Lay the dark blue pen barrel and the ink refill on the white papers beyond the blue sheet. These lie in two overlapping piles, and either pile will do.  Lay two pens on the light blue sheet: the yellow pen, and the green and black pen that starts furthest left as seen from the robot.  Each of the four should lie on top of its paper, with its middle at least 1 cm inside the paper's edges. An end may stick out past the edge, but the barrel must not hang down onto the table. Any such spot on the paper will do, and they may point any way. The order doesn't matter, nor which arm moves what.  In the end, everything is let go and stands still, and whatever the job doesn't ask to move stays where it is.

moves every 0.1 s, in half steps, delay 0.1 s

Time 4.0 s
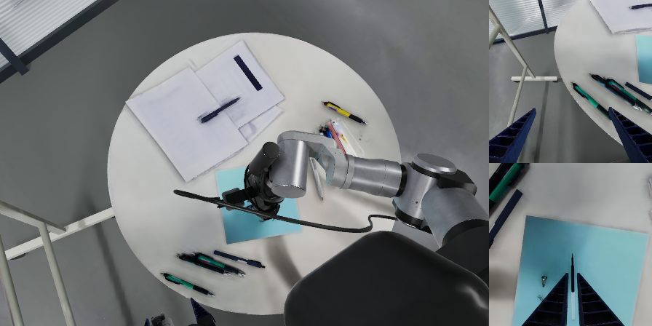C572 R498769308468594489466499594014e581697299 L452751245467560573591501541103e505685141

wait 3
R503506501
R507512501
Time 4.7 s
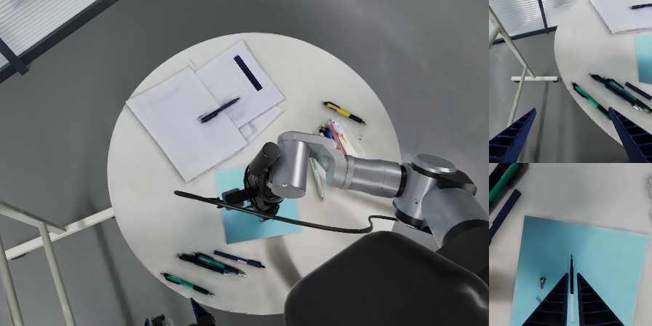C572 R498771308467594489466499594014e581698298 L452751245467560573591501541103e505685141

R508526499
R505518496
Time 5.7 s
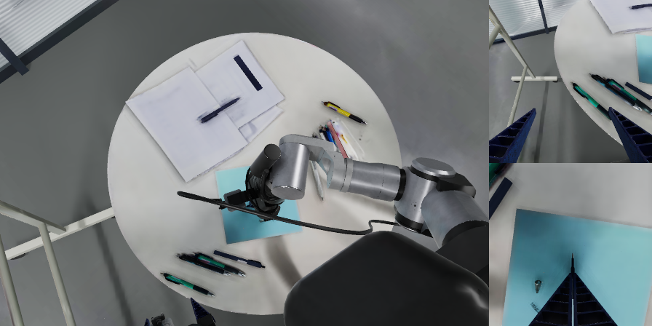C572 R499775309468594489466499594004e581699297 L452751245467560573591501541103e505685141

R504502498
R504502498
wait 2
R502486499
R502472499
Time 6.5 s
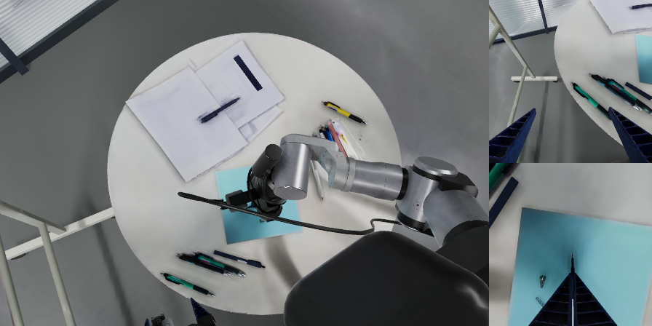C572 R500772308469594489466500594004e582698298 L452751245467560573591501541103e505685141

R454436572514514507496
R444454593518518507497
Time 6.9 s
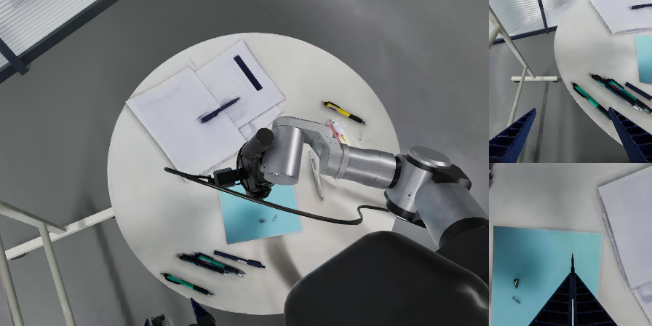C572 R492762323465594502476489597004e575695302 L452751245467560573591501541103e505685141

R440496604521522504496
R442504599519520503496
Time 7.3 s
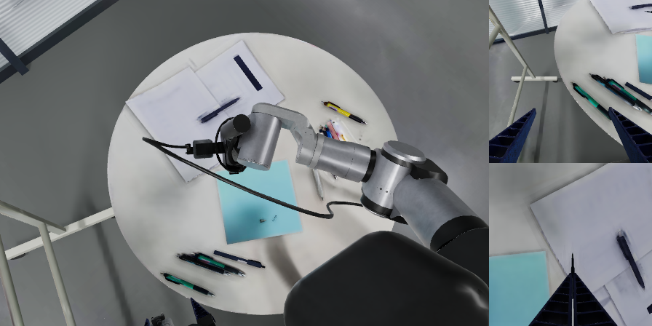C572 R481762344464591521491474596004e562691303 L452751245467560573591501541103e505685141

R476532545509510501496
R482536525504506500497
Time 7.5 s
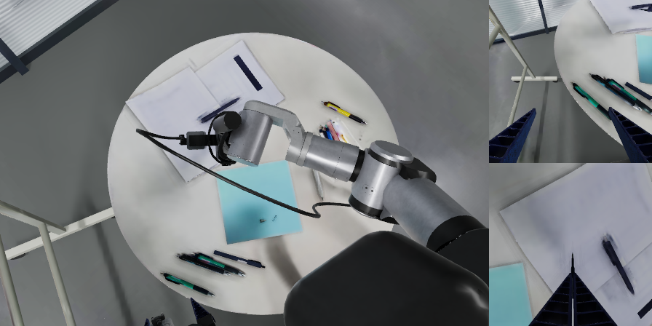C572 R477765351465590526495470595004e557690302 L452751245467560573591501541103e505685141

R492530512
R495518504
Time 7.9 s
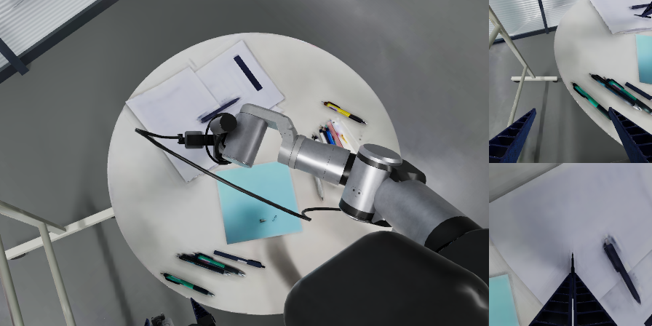C572 R477771353466590528497469595004e553690301 L452751245467560573591501541103e505685141

R494500501
R494498501e501492508
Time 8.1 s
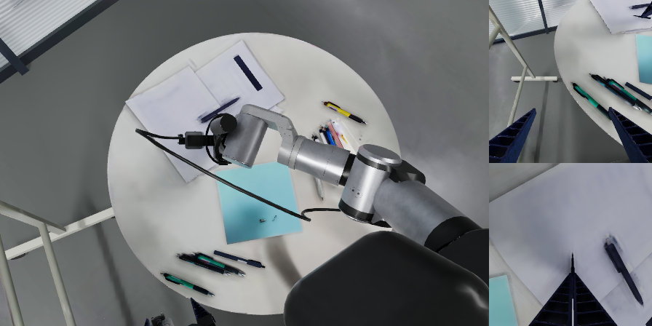C572 R477772353466590528497469595004e552689301 L452751245467560573591501541103e505685141

R496498500e501492508
hold
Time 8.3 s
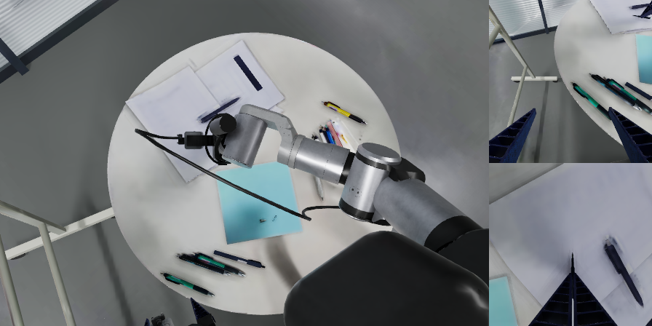C572 R476772353466590528497469595004e552689301 L452751245467560573591501541103e505685141

hold
hold
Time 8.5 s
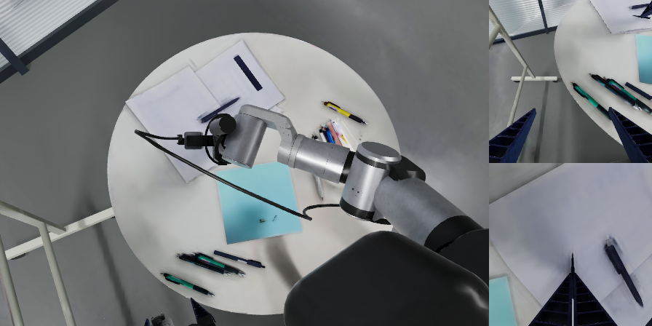C572 R476772353466590528496469595004e552689301 L452751245467560573591501541103e505685141

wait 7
R500498500500500500514
R500496500500500500513
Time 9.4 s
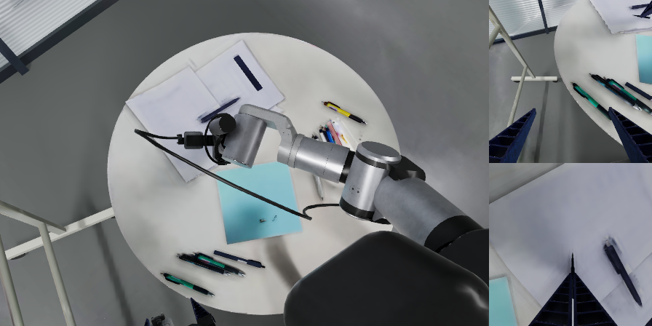C572 R476771353466590528497469595005e552688302 L452751245467560573591501541103e505685141

R500494500500500500509
R499492498
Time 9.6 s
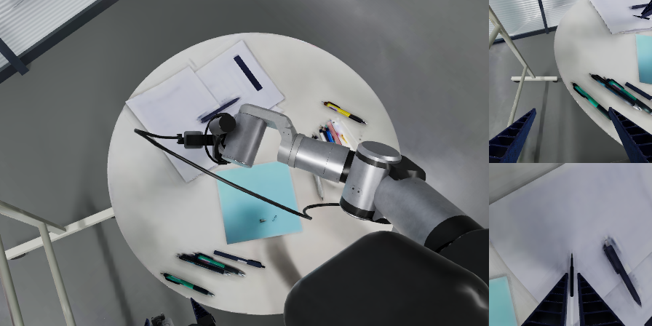C572 R476771353466590528497469595015e552688302 L452751245467560573591501541103e505685141

R499478498
R499466498
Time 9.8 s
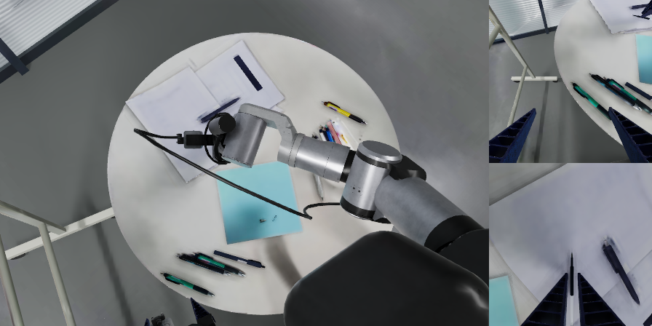C572 R476770353466590528497469595015e553688302 L452751245467560573591501541103e505685141

R506458463494504502500
R513454425486508504500
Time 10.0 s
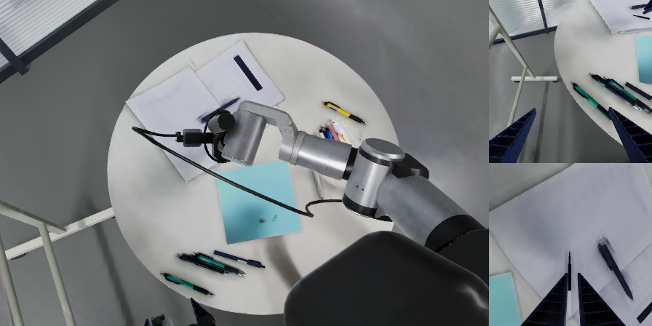C572 R476766352466590528498470595015e555688303 L452751245467560573591501541103e505685141

R518466390482510503505
R519478377479512502505e540528487
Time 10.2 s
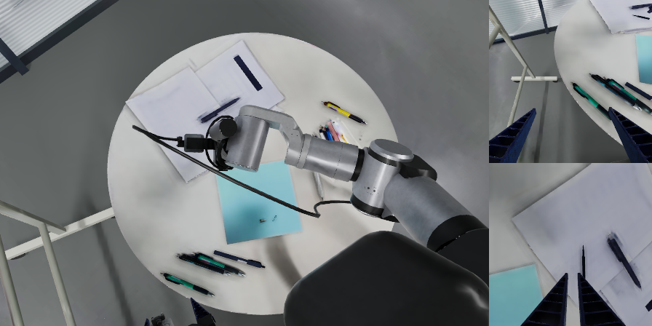C572 R478762343466591524502475597016e559690303 L452751245467560573591501541103e505685141

R521490367477512503500e536532478
R524494368478512505500
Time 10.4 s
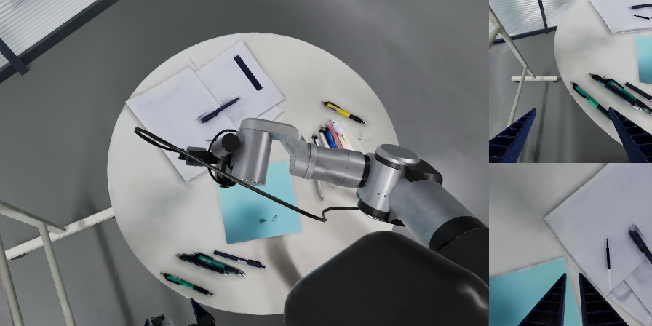C572 R480760330467592519507483598019e563693301 L452751245467560573591501541103e505685141

R526502367478514505500
R523506366478514505500
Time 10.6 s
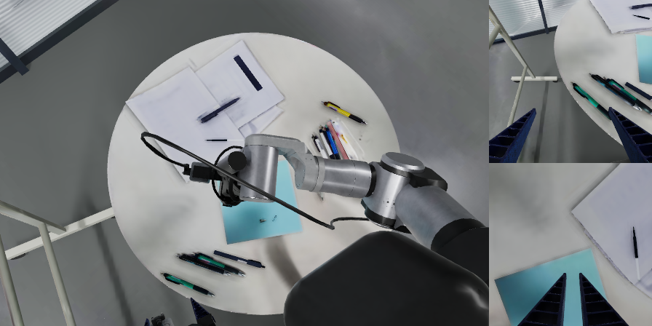C572 R483760317466593513513491599020e566697298 L452751245467560573591501541103e505685141

R523512366476512506500
R524514368477512508500
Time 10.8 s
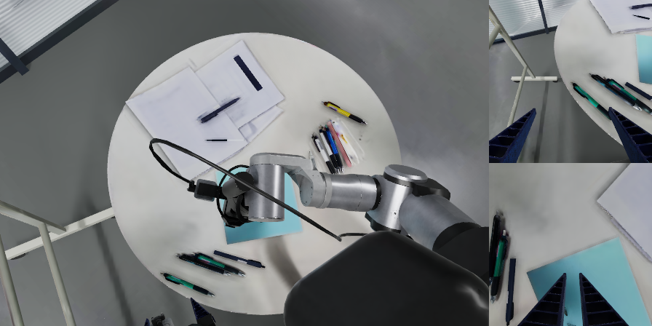C572 R485761303465593507519499598020e570701293 L452751245467560573591501541103e505685141

R524518383481512506500
R521522396483510505500
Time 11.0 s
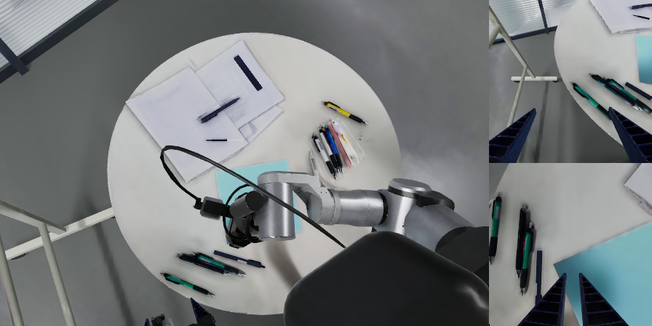C572 R488762291463593502523507597020e573705287 L452751245467560573591501541103e505685141

R516526419487508506500e530514470
R512528436489506505500e525508478
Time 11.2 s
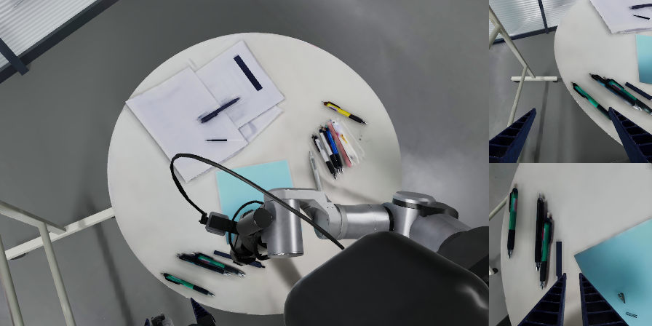C572 R490765281461592498527513595020e576707283 L452751245467560573591501541103e505685141

R509526466494504502500
R505522481
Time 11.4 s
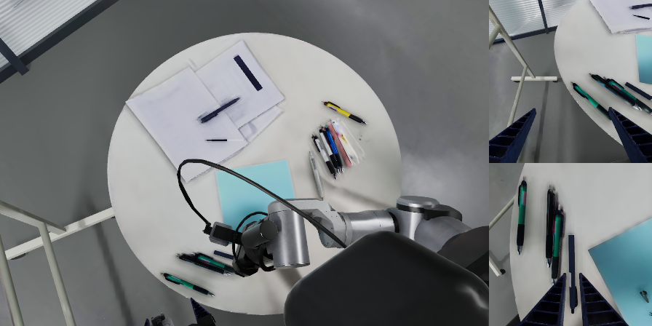C572 R491767276460591496528516595020e579708281 L452751245467560573591501541103e505685141

R501514493
R502506495
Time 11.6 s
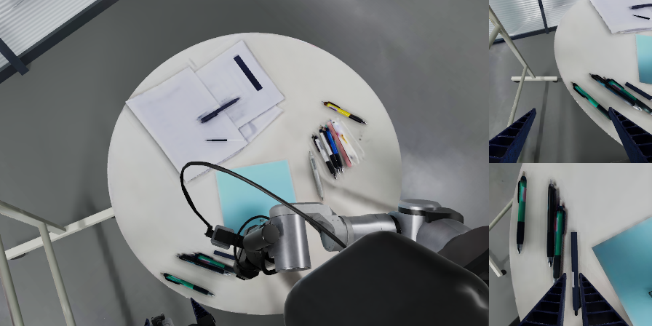C572 R491769274459591496529517594020e580708280 L452751245467560573591501541103e505685141

hold
hold
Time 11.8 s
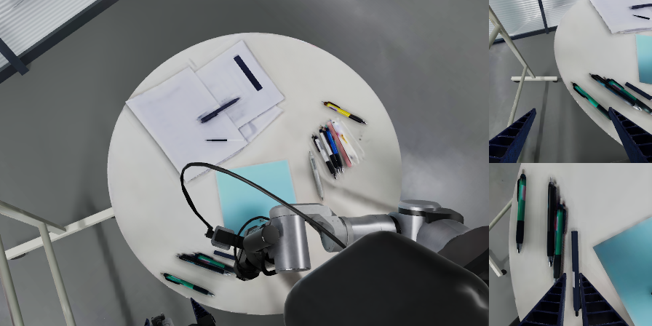C572 R491770274459591496529517594020e580708279 L452751245467560573591501541103e505685141

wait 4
R502506499
R504512498500498500500
R506522499
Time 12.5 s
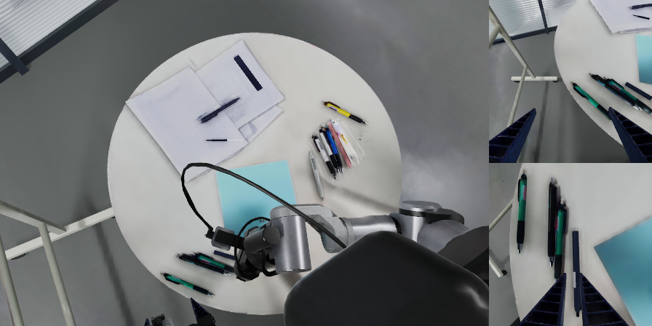C572 R491770274459591496529517594020e580709279 L452751245467560573591501541103e505685141

R505528502
R505524502
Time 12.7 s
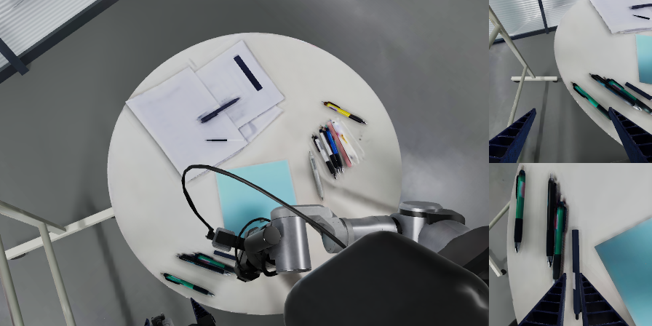C572 R491772274459591496528517594020e581709279 L452751245467560573591501541103e505685141

R505518502
R503512501e499496513
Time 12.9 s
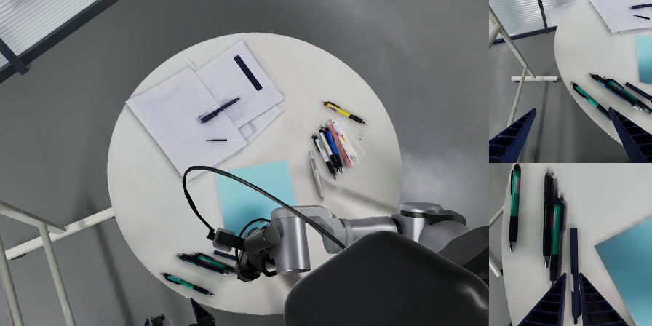C572 R491774274459591496528517594020e581709279 L452751245467560573591501541103e505685141

R503508501e498494516
R501504502501498497480
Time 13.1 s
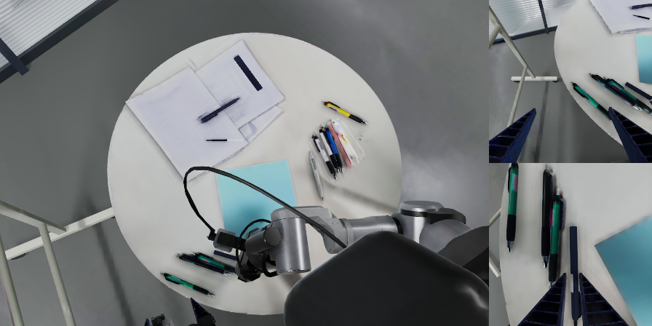C572 R492775273459591496528517594020e581708279 L452751245467560573591501541103e505685141

R503504501499498498480
R503502501500500500491
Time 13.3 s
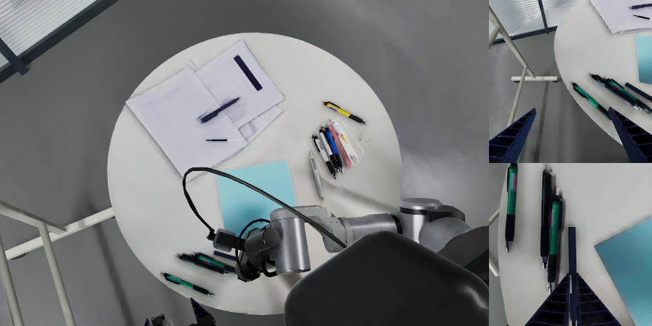C572 R491775274459591495528517595009e581708280 L452751245467560573591501541103e505685141

R503502503500500500491
R503502503499500498491
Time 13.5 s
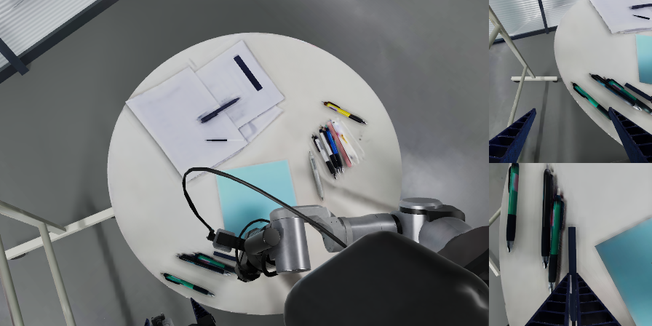C572 R491775274459591495528517595009e581708280 L452751245467560573591501541103e505685141

hold
hold
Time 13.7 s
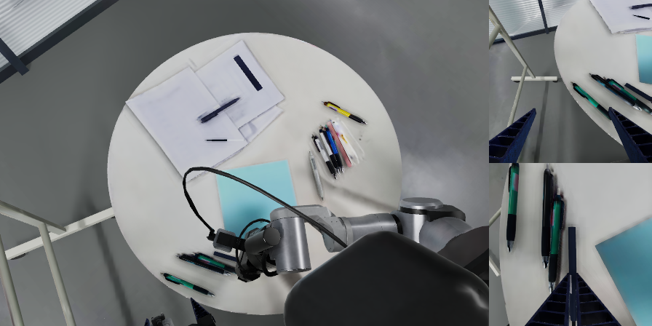C572 R492775273459591495528518595009e581708280 L452751245467560573591501541103e505685141

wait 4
R501484502
R501468502
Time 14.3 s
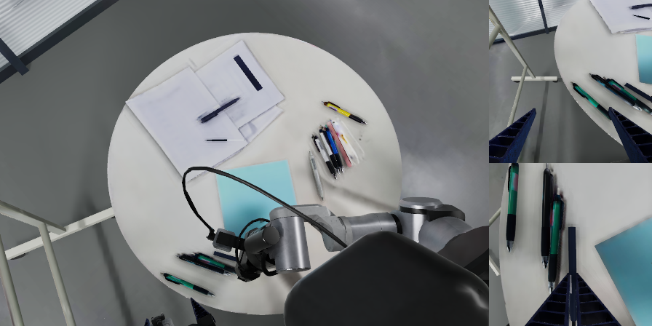C572 R492775274460592495528517595009e581708281 L452751245467560573591501541103e505685141

R486446528505500502491
R476434556509498501491
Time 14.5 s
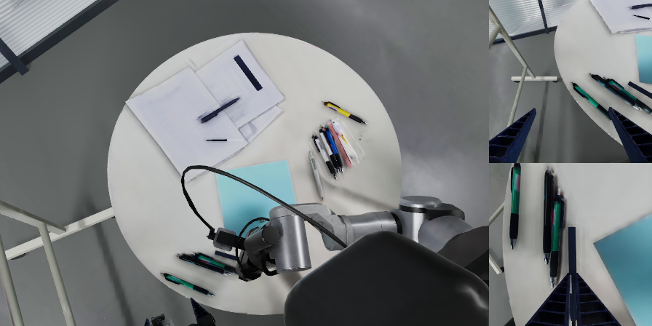C572 R492772274461592495528517595009e580707282 L452751245467560573591501541103e505685141

R461444593513496499491
R453458614517496499491
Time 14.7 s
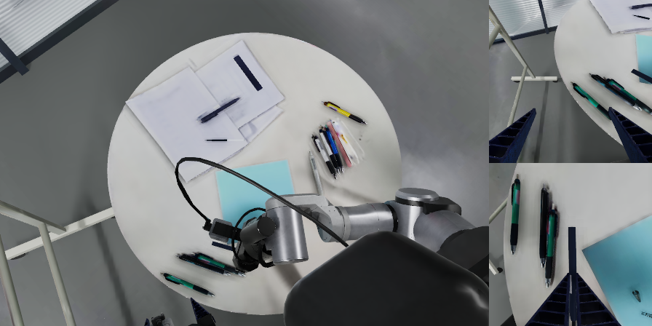C572 R490766281462592498527513595009e576706286 L452751245467560573591501541103e505685141

R453474624518498497491
R454482622518496497491
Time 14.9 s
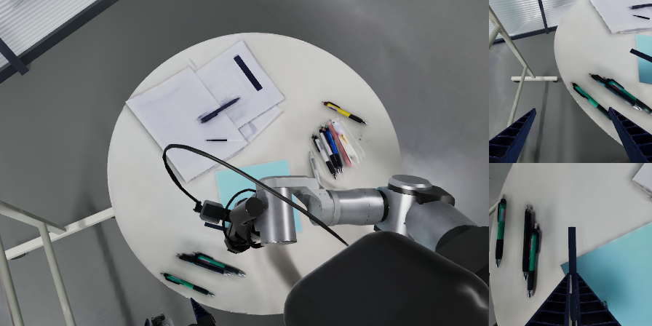C572 R486763293463593503525507596009e571702291 L452751245467560573591501541103e505685141

R453490624518496497491
R452494623516496497491
